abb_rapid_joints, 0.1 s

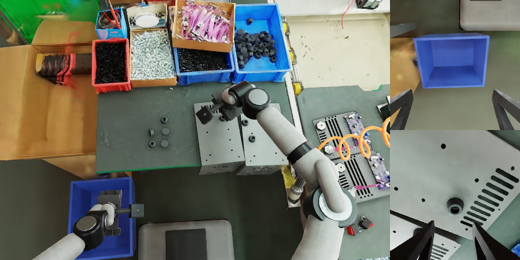R joints -84 34 -72 -74 1 1 -81, 571 -137 66, -1 -1 -100, 87 49 -1, 41. L joints -72 92 -98 -141 -3 38 -49, 274 242 -63, -1 -2 -100, -100 1 1, 89. Torso joints 400. Base. Camera 228 24 907, 32 -6 -94, -5 -100 5
T_ROB_R: MoveAbsJ [-84.1,33.9,-72.3,-73.5,0.9,0.7,-81.2], vmax, fine, tool0;
T_ROB_R: g_MoveTo 40.6;
T_ROB_L: MoveAbsJ [-72.4,91.5,-98.0,-140.8,-3.2,37.7,-48.7], vmax, fine, tool0;
T_ROB_L: g_MoveTo 89.3;
Set_torso [400.0];
Set_base [0.0,0.0,0.0];

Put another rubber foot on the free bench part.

T_ROB_R: MoveAbsJ [-82.9,33.6,-72.7,-73.3,0.0,0.7,-79.4], vmax, fine, tool0;
T_ROB_R: g_MoveTo 42.0;
T_ROB_L: g_MoveTo 89.1;
